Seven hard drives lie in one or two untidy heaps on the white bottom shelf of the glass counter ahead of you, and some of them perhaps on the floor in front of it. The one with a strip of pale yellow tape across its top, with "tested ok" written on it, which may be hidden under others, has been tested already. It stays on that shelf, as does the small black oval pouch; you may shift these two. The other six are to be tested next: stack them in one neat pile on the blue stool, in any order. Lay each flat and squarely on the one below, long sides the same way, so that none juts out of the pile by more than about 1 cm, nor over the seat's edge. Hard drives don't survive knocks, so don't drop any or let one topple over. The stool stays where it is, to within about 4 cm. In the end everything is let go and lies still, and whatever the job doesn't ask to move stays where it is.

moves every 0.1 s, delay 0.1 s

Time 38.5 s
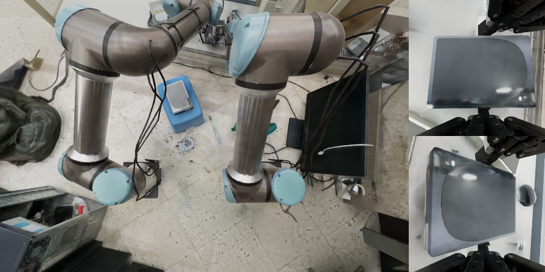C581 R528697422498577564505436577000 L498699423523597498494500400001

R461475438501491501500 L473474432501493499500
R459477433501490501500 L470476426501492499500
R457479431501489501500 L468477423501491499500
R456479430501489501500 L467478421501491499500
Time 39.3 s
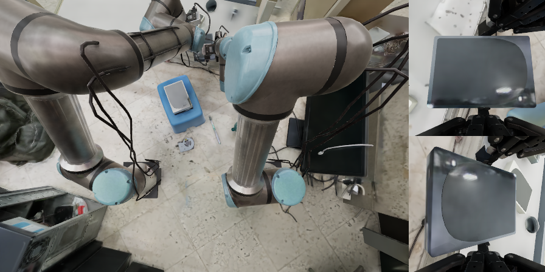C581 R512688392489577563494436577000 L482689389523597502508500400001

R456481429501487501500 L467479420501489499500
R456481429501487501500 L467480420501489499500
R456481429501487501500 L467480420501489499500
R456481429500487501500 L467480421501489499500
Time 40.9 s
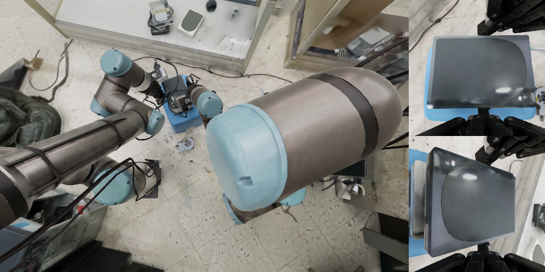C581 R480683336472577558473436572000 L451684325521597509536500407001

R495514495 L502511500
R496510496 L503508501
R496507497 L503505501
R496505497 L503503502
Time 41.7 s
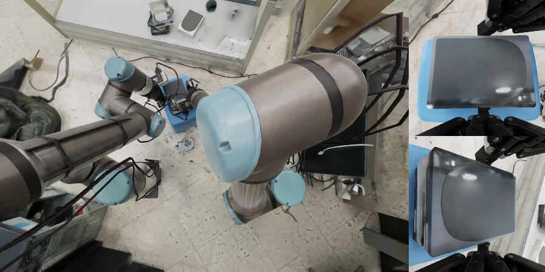C581 R479688335471576558473435571000 L451689324521597509536500407001

R496500497 L503498502
R496500497 L503498502
R496500497 L503498502
R496500497 L503498502
R496500497 L503497502
R496500497 L503497502
R496500497 L503497502
R496500497 L503497502
R496500497 L503497502
R496501497 L503498502
R496501497 L503499502
R498501498 L501499501
R500501498 L499499500
R502501499 L497499499
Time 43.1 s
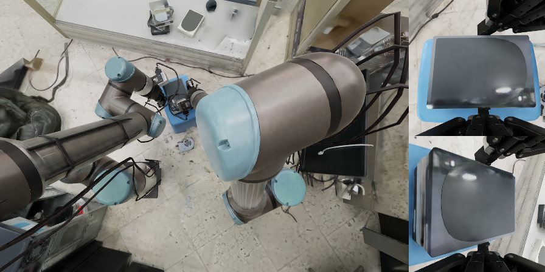C581 R479688335471576558473435571000 L451689324521597509536500407001

R504501500 L495498498
R507501501 L493498498
R509501503 L490499497
R508493502 L492492497
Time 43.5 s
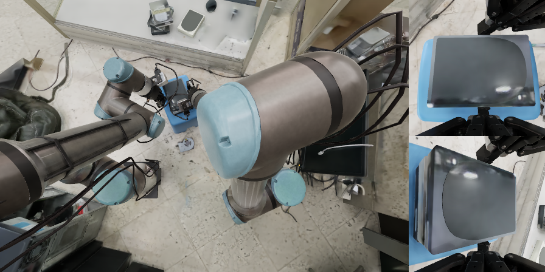C581 R480688335470576558473435571000 L450689324522597509535501406001

R505485501 L494484498
R502472506 L495472504
R499461511 L495462510
R495460530 L492461530
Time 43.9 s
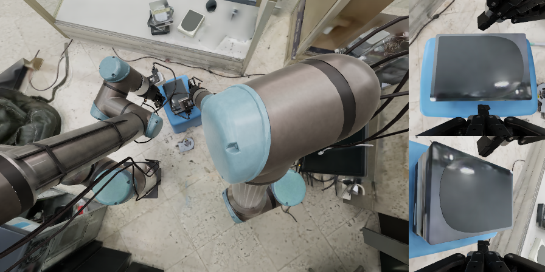C581 R481685336470576557473436571000 L449686323522597509535501406001

R491462548 L488463547
R487473569 L482473569
R485482586 L478483585500501499500
R483490597500501500500 L474492596500501498500
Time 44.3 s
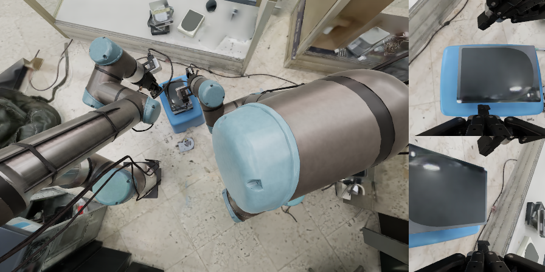C581 R479677346470576558473435571000 L447678333522597509535501406001

R483497603 L472498603501502498500
R482501606500502500500 L471501606501502497500
R482502607500503500500 L470503608501502497500
R481503607 L471504608501502497500
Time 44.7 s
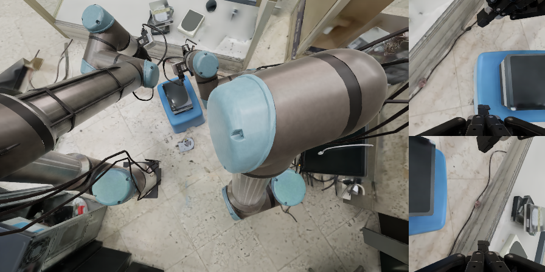C581 R476675370471576558473435572000 L441676357524597509534500406001

R480503606500503500500 L471504609501502497500
R480503606500503500500 L472504609501503497500
R479504605500503499500 L473504609501503497500
R478504605500503499500 L474504609501503497500
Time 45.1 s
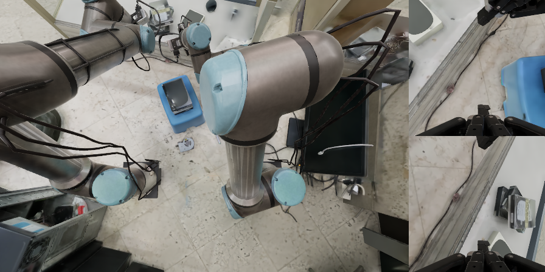C581 R471676396472576559475435572000 L436677384527596509532500405001

R477504605 L475504609501503497500
R476504604500503500500 L476504609501502497500
R476503604 L477504609501502497500
R477504598 L478504602
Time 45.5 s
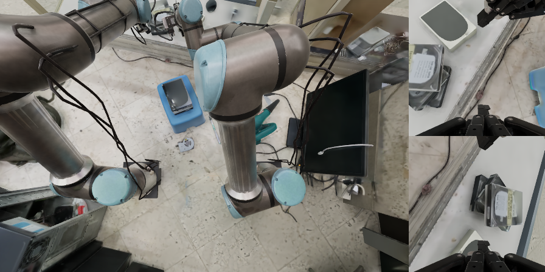C581 R466677422474576559476435573000 L430678410529595509530500405001

R478504592 L480504595
R481505580 L482505582
R484507569 L483507571
R488511552 L487510553
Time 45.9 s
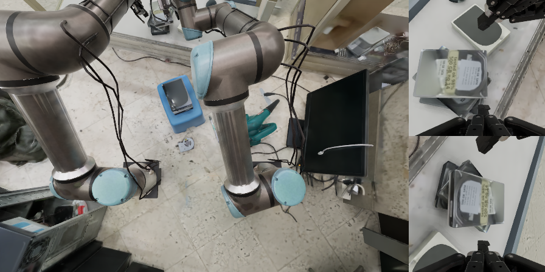C581 R460678444474576560477435573000 L426679434531595509529500404001

R492514538 L489514538
R495512523 L492511523
R497509513 L495508513
R499506506 L496505507
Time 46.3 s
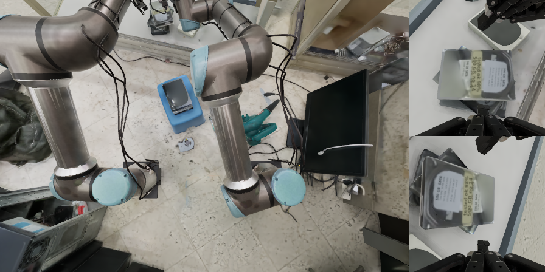C581 R458681455474576560478435573000 L424682444531595509529500404001

R499504503 L497502503
R500502501 L497501501
L498500500
hold
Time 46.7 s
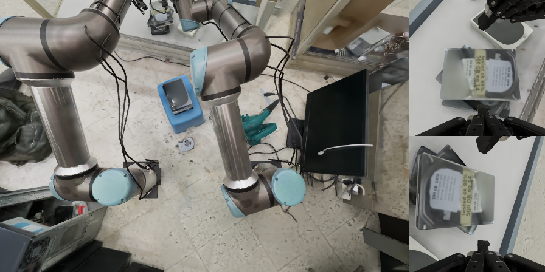C581 R458682456474576560478435573000 L424683446531595509529500404001

hold
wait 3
R498505499499501500500 L500504501500501500500
R496509499 L500509502
R495516499500502500500 L500516503500502500500
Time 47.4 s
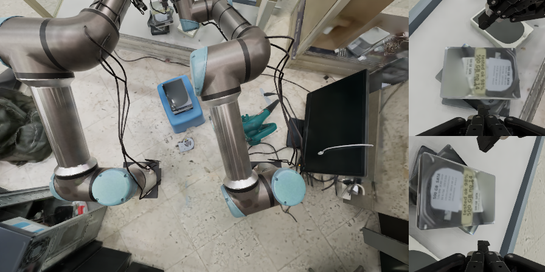C581 R458682456474576559478436573000 L423683445531595509529500404001

R494524498 L499524503
R494528499 L500528503
R495529499 L500530502
R496527499 L502527502
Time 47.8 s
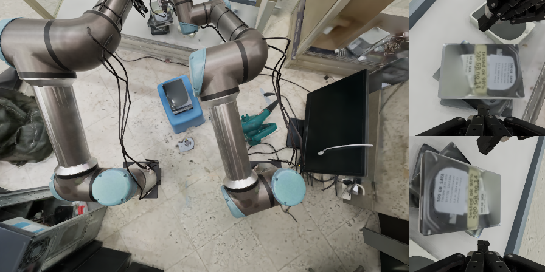C581 R457687456475576559479436574000 L423688446531595509528500404001

R496523499 L503525502
R495518499 L504519501
R494513499 L505514502
R494508499 L506510502
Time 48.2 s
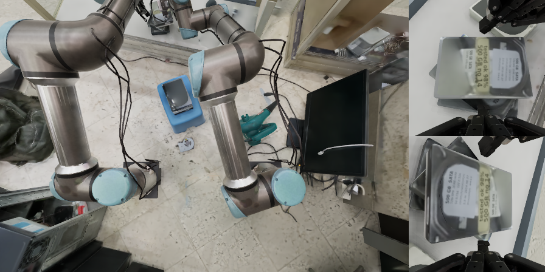C581 R457693455475576560479436574000 L424693446531595509527500404001

R494505499 L506506502
R494502499 L506504502
R494501499 L506502502
R495500499 L505501502
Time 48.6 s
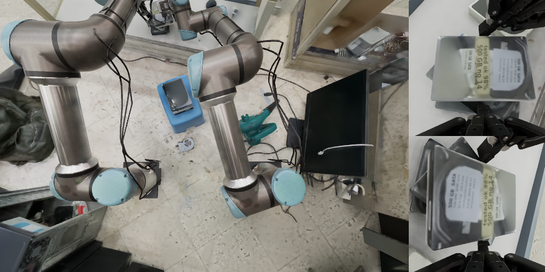C581 R455694455475576560479436574000 L425695447531595509527500404001

R495500499 L505501502
R495501498 L505501502
R495501498 L505501502
R495501498 L505501502
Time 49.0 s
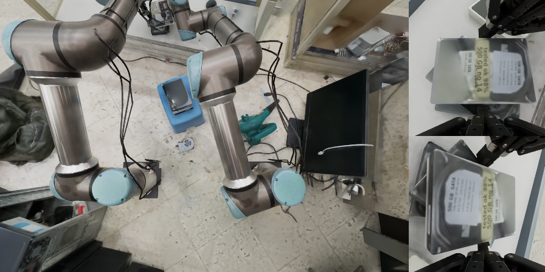C581 R454694455475576560479436573000 L426695447531595509527500404001

R495501498 L505501502
R494501498 L506501502
R493501498 L507501502
R493499498 L507498502
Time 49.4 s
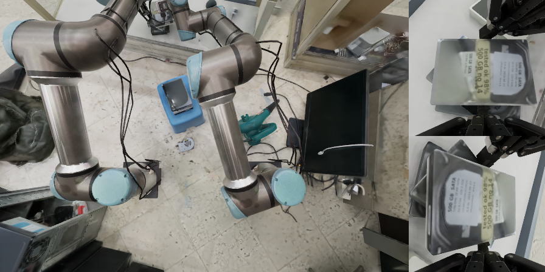C581 R454694455476576560479436574000 L426695447531595509528500404001

R493497498 L507496501
R493493497 L507492501
R493489497 L507488501
R494489497 L507489501
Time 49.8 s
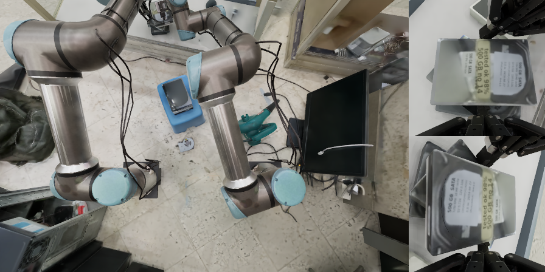C581 R454694455477576560479436574000 L426695447530595509528500404001

R494489497 L507489502
R494490498 L507490502
R494493498 L507493502
R494494498 L507494502
